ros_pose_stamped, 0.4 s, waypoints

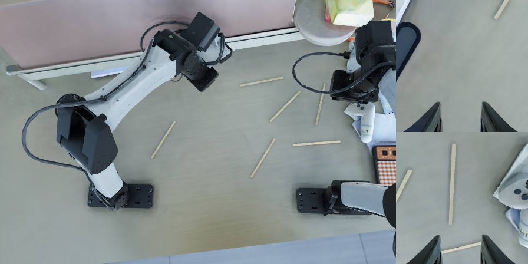R 273 -311 132, 13 -3 -99, -17 -99 0, 34. L 334 52 123, 18 -19 -96, -74 -68 0, 34. Camera -7 -7 860, 24 10 -97, 3 -100 -10
right_pose: {position: {x: 0.2731, y: -0.3115, z: 0.1317}, orientation: {x: 0.994, y: -0.085, z: 0.064, w: 0.007}}
right_gripper: {position: 0.0339}
left_pose: {position: {x: 0.3336, y: 0.0520, z: 0.1228}, orientation: {x: 0.907, y: -0.399, z: 0.124, w: 0.052}}
left_gripper: {position: 0.0338}

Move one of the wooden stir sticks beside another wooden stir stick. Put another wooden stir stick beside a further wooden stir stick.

right_pose: {position: {x: 0.2734, y: -0.3027, z: 0.0948}, orientation: {x: 0.994, y: -0.108, z: 0.027, w: 0.006}}
right_gripper: {position: 0.0334}
left_pose: {position: {x: 0.3479, y: -0.0095, z: 0.1017}, orientation: {x: 0.870, y: -0.472, z: 0.121, w: 0.067}}
left_gripper: {position: 0.0330}
